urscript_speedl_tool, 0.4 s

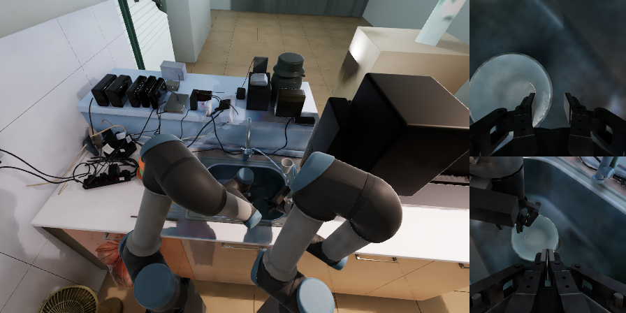R 184 928 545, -52 64 57, 67 -11 73, 1. L 32 1026 577, -12 99 8, -76 -4 -64, 36. Camera 973, 2 74 67, 100 -2 0

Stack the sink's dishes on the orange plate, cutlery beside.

speedl(in_tool([0.000, 0.000, 0.000, 0.00, 0.00, 0.00]), a=5) # right
rq_move(255) # right
speedl(in_tool([0.000, 0.001, 0.062, 0.00, 0.00, 0.00]), a=5) # left
rq_move(148) # left
